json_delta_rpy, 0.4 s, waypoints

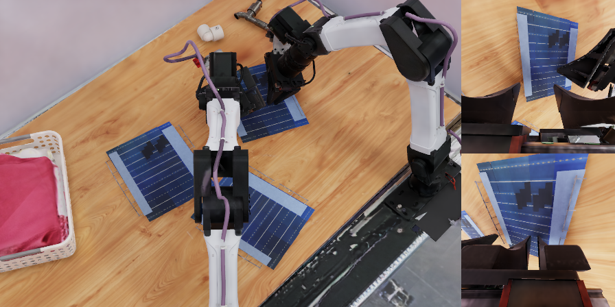R 401 -221 20, 39 22 -90, -37 -85 -37, 16. L 411 -123 46, 37 -53 -76, -40 -83 39, 78. Camera -190 460 1186, 39 -36 -85, -68 -74 0

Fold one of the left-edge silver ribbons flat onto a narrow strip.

{"right": {"position": {"x": -7.3, "y": -1.0, "z": -10.9}, "rotation": {"roll": -0.2, "pitch": 1.4, "yaw": 0.0}}, "left": {"position": {"x": -9.8, "y": 8.3, "z": -7.1}, "rotation": {"roll": 2.4, "pitch": 2.8, "yaw": 0.0}, "grip": 0.80}}
